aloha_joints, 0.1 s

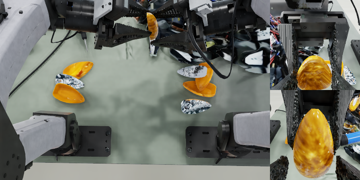R joints 2 84 48 -60 -73 -97, 208 -15 173, -5 96 -28, 100 6 0, 55. L joints -4 75 45 -46 73 75, 209 8 194, -1 -96 -28, -100 1 0, 40. Camera -36 2 704, 22 4 -97, 1 -100 -4
[-0.062, 1.312, 0.782, -0.797, 1.276, 1.314, 0.42, 0.036, 1.468, 0.832, -1.047, -1.283, -1.695, 0.59]

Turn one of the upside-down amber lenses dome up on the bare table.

[-0.062, 1.312, 0.782, -0.797, 1.274, 1.314, 0.40, 0.043, 1.476, 0.823, -1.028, -1.281, -1.677, 0.53]
